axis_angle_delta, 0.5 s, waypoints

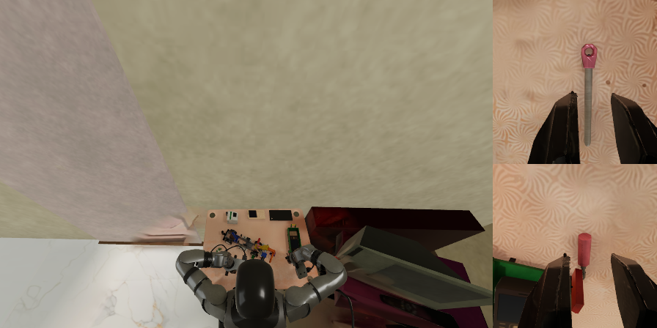R 218 -208 36, 12 4 -99, -34 94 0, 26. L 165 85 37, -4 -28 -96, -99 14 0, 21. Camera -55 50 1145, 64 0 -77, 2 -100 2

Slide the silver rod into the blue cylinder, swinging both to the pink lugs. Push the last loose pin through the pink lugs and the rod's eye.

right position: 0.3 0.0 -2.2; rotation: -0.33 -0.48 -0.82 0.4; gripper: 2.4
left position: 0.0 -0.4 -2.3; rotation: 0.84 -0.05 0.53 0.5; gripper: 2.1
